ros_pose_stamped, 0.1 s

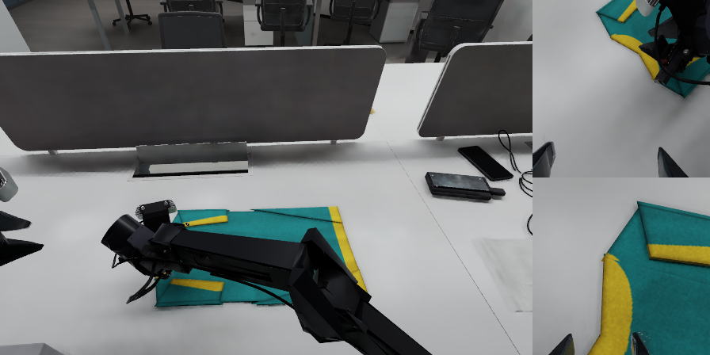R 346 204 55, 65 20 -73, 24 -97 -4, 36. L 261 377 228, 44 -46 -77, -71 -71 2, 67. Camera -35 -5 621, 72 -4 -69, -6 -100 0
right_pose: {position: {x: 0.3459, y: 0.2036, z: 0.0550}, orientation: {x: -0.925, y: -0.106, z: -0.360, w: 0.064}}
right_gripper: {position: 0.0364}
left_pose: {position: {x: 0.2612, y: 0.3768, z: 0.2281}, orientation: {x: 0.870, y: -0.358, z: 0.309, w: 0.138}}
left_gripper: {position: 0.0667}

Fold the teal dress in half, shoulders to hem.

right_pose: {position: {x: 0.3579, y: 0.2078, z: 0.0452}, orientation: {x: -0.918, y: -0.101, z: -0.377, w: 0.069}}
right_gripper: {position: 0.0373}
left_pose: {position: {x: 0.2609, y: 0.3766, z: 0.2281}, orientation: {x: 0.870, y: -0.358, z: 0.309, w: 0.138}}
left_gripper: {position: 0.0668}
